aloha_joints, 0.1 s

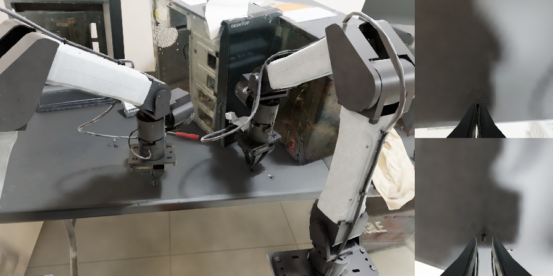R joints 15 100 61 -51 0 -11, 285 -236 35, 1 1 -100, 44 -90 0, 16. L joints -50 117 84 -56 -1 -50, 244 22 30, 1 1 -100, -1 -100 -1, 4. Camera -259 -1 553, 77 -15 -62, -14 -99 7
[-0.877, 2.044, 1.460, -0.986, -0.015, -0.868, 0.04, 0.254, 1.738, 1.064, -0.888, -0.006, -0.196, 0.16]

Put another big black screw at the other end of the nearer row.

[-0.875, 2.060, 1.434, -0.955, -0.011, -0.867, 0.00, 0.254, 1.749, 1.025, -0.847, -0.006, -0.192, 0.16]
